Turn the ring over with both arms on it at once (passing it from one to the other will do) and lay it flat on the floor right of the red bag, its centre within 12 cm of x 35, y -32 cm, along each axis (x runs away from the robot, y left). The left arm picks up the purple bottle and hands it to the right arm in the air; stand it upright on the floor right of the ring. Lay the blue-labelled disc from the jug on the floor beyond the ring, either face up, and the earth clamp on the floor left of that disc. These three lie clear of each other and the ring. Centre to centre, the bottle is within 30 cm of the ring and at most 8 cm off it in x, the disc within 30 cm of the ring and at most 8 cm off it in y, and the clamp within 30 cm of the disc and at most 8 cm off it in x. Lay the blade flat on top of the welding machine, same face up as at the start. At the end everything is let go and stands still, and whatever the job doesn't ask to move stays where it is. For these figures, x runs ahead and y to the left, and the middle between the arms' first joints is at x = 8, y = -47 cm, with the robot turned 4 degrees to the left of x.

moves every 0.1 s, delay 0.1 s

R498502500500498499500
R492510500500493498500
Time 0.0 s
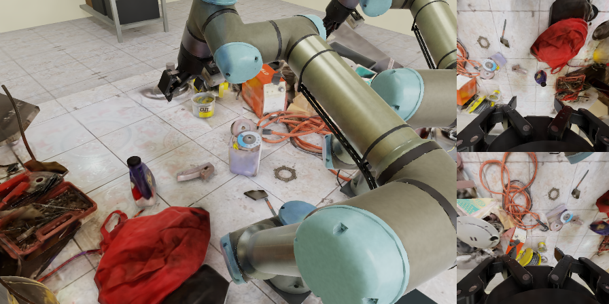C538 R574603537467587536426500433088 L468602439467587537426501433087

R482521500501486496500
R472533498501478493500
R463543494501471491500
R454554488502464489500
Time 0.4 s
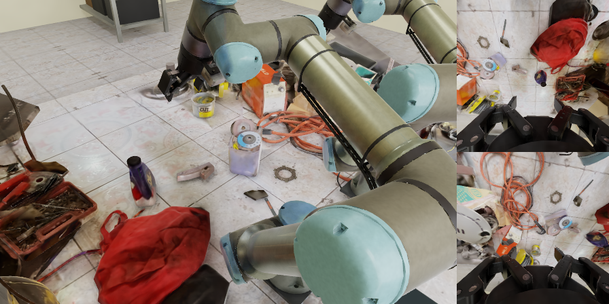C538 R565614536466590528445505416088 L468602439467587537426501433087

R447563479503459489500
R442571467504454488500
R441577454504451487500
R442582441505447487500
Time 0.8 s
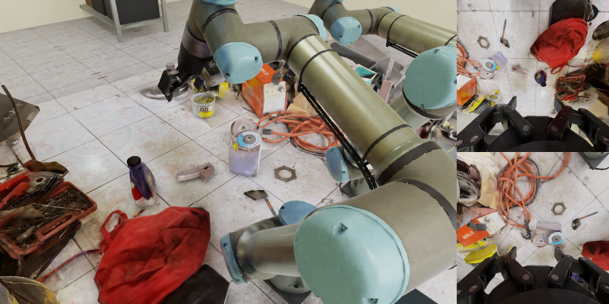C538 R548635527468593515492513401088 L468602439467587537426501433087

R448585429505445487500
R457585418505443488500
R468584410506443489500
R481580406506444490500
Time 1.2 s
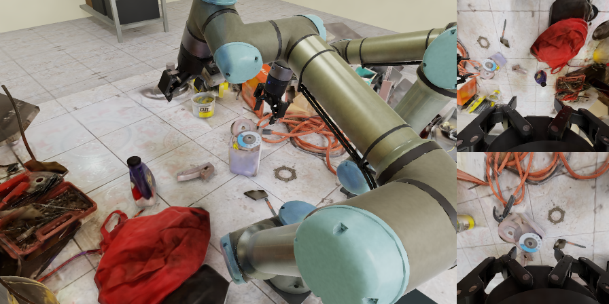C538 R528670496479598500567514428088 L468602439467587537426501433087

R495575406506446491500
R507568410505449491500
R517560418505452492500
R523552428504457493500
